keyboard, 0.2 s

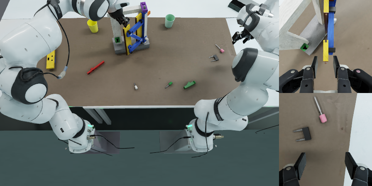R 654 850 734, -1 100 10, 100 0 9, 69. L -94 691 730, 21 94 27, 78 0 -63, 34. Camera 1034, 0 92 40, 100 0 0

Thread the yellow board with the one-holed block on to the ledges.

L> d2 f7 w2
